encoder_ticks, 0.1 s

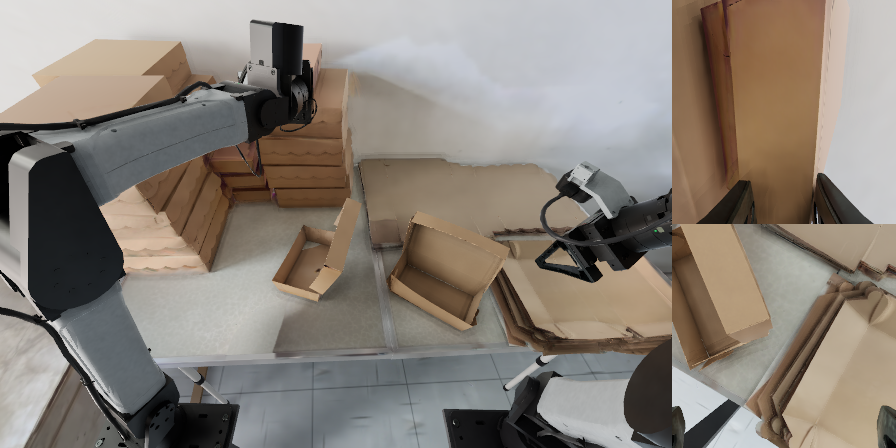R joints -39 71 70 -80 -28 -70, 216 -346 211, 40 28 -87, 56 -83 -1, 95. L joints -28 103 94 -6 -25 -95, 517 80 344, 97 -3 -24, 24 -4 97, 30. Camera -82 -12 572, 69 4 -72, 3 -100 -3
1607,2856,2843,1135,1730,1249,95,1732,3216,3112,1978,1761,965,30

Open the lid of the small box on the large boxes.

1607,2856,2843,1135,1730,1249,94,1731,3216,3112,1977,1758,965,25
